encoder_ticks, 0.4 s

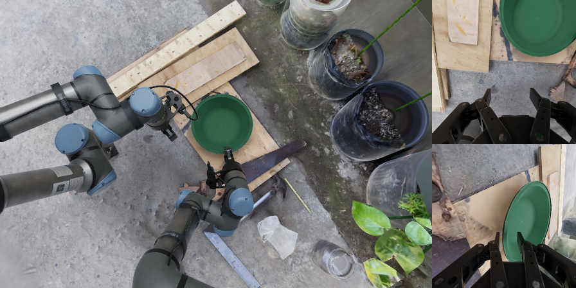R joints -54 -109 -135 8 111 242, 456 -15 80, 22 60 -77, 27 72 64, 36. L joints -89 -66 -132 -73 91 -8, 299 175 182, 0 1 -100, 15 -99 -1, 76. Camera 339 -129 1202, 9 15 -99, 86 -52 0
1435,811,514,2137,3307,4800,36,1039,1302,548,1220,3078,1954,76

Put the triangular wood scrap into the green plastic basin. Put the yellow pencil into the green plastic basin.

1411,980,510,1914,3194,4867,36,926,1276,541,1253,3078,1841,76
